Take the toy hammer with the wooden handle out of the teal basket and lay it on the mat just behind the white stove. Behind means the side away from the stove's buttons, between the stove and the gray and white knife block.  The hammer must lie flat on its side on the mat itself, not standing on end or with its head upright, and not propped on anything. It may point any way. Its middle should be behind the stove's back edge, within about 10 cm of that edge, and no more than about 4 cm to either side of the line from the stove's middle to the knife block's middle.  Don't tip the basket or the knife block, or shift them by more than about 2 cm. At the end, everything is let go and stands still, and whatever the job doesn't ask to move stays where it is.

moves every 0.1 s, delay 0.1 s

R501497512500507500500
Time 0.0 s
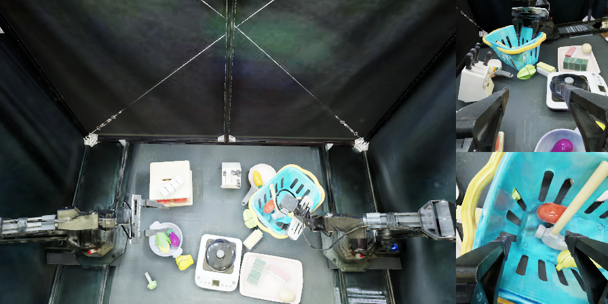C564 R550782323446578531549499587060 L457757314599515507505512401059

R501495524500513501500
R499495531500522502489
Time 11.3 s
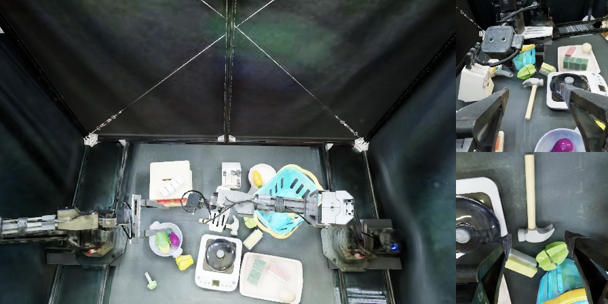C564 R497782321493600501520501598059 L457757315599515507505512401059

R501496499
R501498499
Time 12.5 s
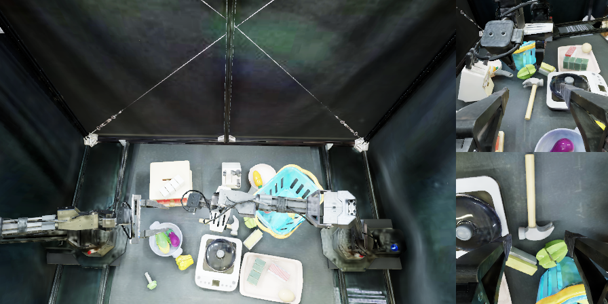C564 R497781321493600501520501598059 L457757315599515507505512401059

hold
hold
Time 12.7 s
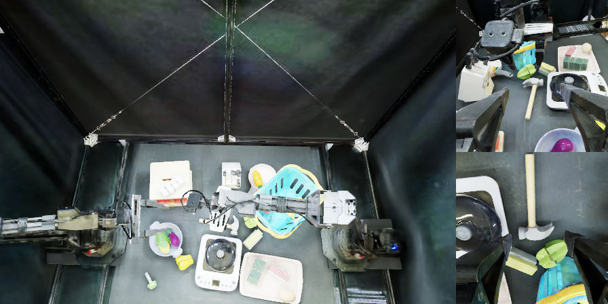C564 R497781321493600501520501598059 L457757315599515507505512401059

hold
hold
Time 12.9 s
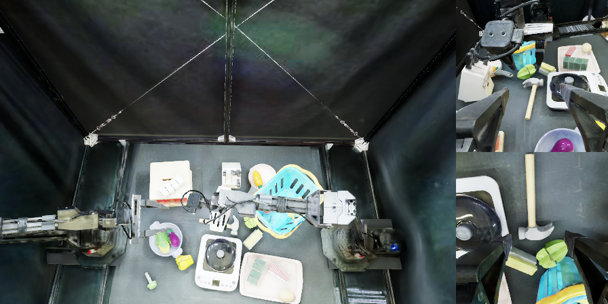C564 R497781321493600501520501598059 L457757315599515507505512401059

done
